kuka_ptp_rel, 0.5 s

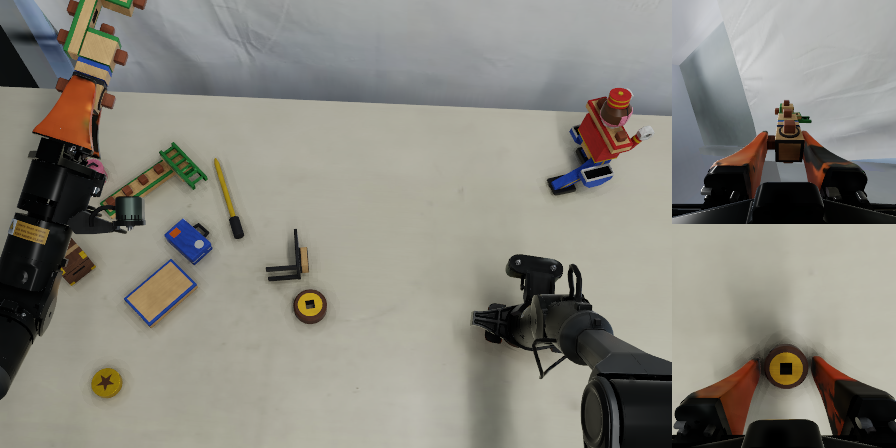R joints -7 107 -42 -3 18 10, 315 -306 16, 25 -3 -97, -13 -99 0, 69. L joints -4 76 -45 17 -49 92, 403 234 440, 90 -24 37, 43 25 -87, 42. Camera -17 -42 989, 46 2 -89, 4 -100 0

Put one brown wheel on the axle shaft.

R: PTP_REL {A1 -0.01, A2 0.00, A3 0.18, A4 0.92, A5 -0.45, A6 -0.72}
R: GRIP(10.1)
L: GRIP(0.0)
